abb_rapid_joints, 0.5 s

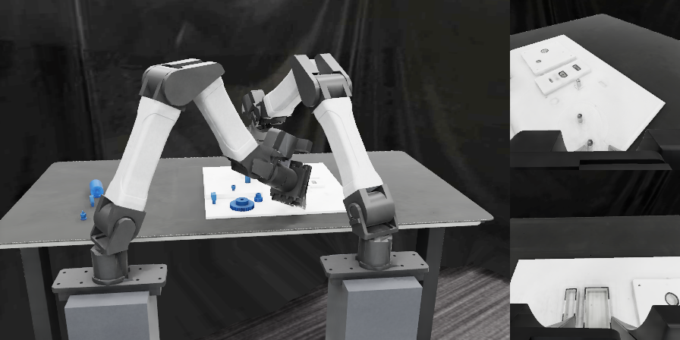R joints 20 129 95 -8 15 15, 547 -78 39, 76 1 -65, 0 -100 -2, 47. L joints -58 117 58 29 -16 -10, 299 -155 17, 68 -55 -48, -63 -78 1, 31. Camera -843 66 496, 94 -9 -32, -10 -100 0
T_ROB_R: MoveAbsJ [20.5,129.4,94.6,-7.7,14.6,14.9], vmax, fine, tool0;
T_ROB_R: g_MoveTo 47.5;
T_ROB_L: MoveAbsJ [-58.3,116.7,57.6,29.1,-16.4,-9.9], vmax, fine, tool0;
T_ROB_L: g_MoveTo 30.6;

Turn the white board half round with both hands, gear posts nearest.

T_ROB_R: MoveAbsJ [18.9,120.1,89.9,-14.6,12.8,12.2], vmax, fine, tool0;
T_ROB_R: g_MoveTo 48.2;
T_ROB_L: MoveAbsJ [-58.6,112.5,57.6,27.6,-17.3,-8.8], vmax, fine, tool0;
T_ROB_L: g_MoveTo 30.3;
